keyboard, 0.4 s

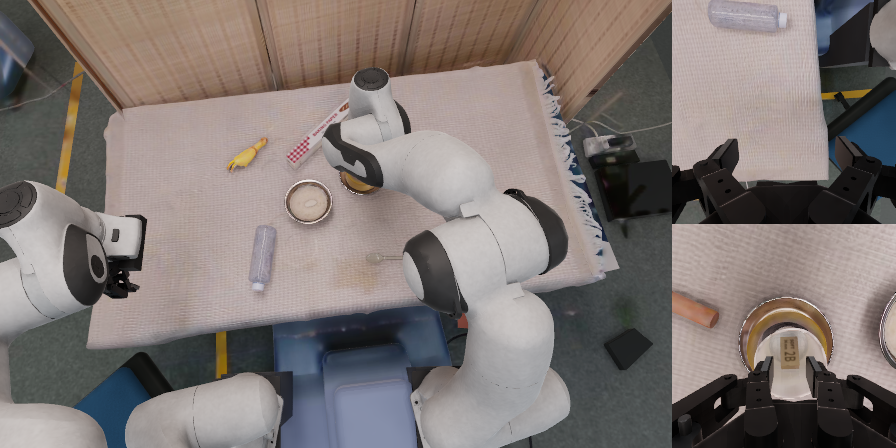R 57 1026 539, 0 100 -1, -92 -1 -39, 31. L -409 806 193, 1 100 0, 4 0 -100, 85. Camera 1138, -2 95 32, 100 2 0

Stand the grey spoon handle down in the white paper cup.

R> d4 r4 s97 k13 q26 l11 z3
